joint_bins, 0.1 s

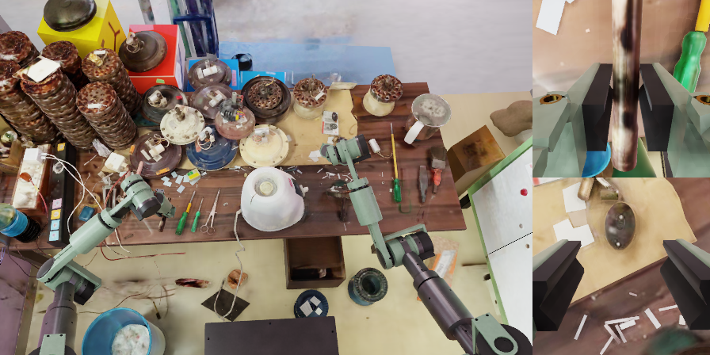R joints 149 -94 -87 -54 -15 88 42, 704 -270 76, 45 -24 -86, -47 -88 1, 49. L joints 43 70 -51 -89 -48 102 -44, 515 339 64, 9 -1 -100, -19 -98 -1, 16. Camera 63 15 1348, 40 -2 -91, -5 -100 0

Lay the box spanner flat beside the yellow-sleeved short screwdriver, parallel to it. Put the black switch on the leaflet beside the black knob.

128 128 128 128 128 128 128 169 128 128 130 131 128 125 130 0
